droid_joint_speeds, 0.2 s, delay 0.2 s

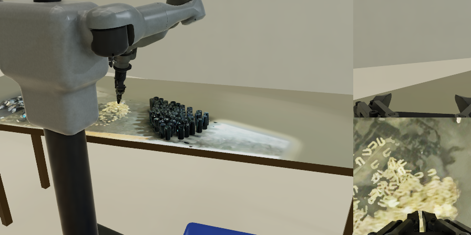R joints 35 76 -86 96 28 -29 -44, 420 116 26, 9 24 -97, 70 67 24, 8. L joints 100 -57 -74 -134 -42 34 20, 413 345 227, 93 -23 -27, -25 -97 -1, 89. Camera -691 -798 569, 80 44 -40, 48 -88 0

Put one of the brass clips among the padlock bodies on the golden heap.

[0.00, 0.00, 0.00, 0.00, 0.00, 0.00, -0.01, 0.76, 0.00, 0.00, 0.00, 0.00, 0.00, 0.00, 0.00, 0.00]
